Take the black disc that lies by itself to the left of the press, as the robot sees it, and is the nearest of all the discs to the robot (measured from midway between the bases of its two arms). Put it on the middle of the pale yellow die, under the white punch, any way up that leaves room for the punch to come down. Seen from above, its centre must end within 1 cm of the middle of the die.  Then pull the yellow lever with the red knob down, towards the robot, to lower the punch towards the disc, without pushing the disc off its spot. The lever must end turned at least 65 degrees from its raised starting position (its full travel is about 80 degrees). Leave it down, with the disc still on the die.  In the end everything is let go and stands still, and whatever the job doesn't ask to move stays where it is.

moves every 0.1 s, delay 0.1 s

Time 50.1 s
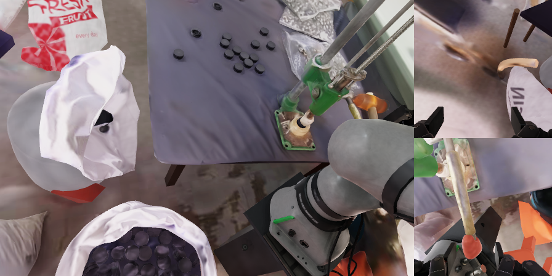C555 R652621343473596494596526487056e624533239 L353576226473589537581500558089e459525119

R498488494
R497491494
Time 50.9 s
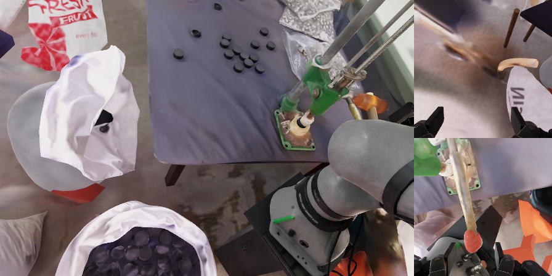C555 R653619342473596493596526487056e624533239 L353576226473589537581500558089e459525119

R498494497
R498494497
R499494497
R499494497
R500495497
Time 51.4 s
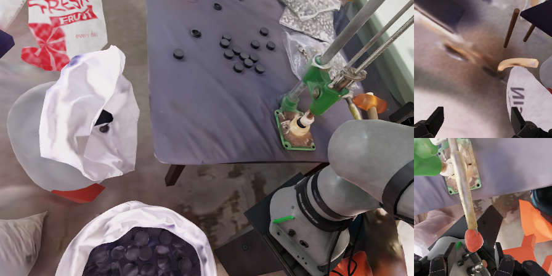C555 R652618342472596493596527487056e624533239 L353576226473589537581500558089e459525119

R499496497
R499497498
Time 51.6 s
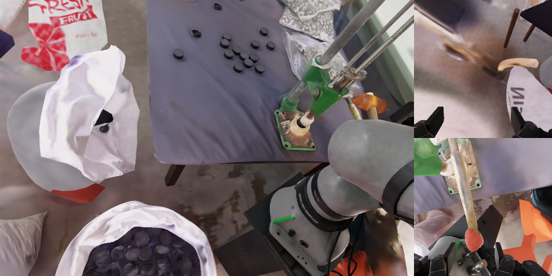C555 R652618342472596493595527487056e624533239 L353576226473589537581500558089e459525119

R499497498
R499497498
R499497498
R499497498
R500497498
R501498498
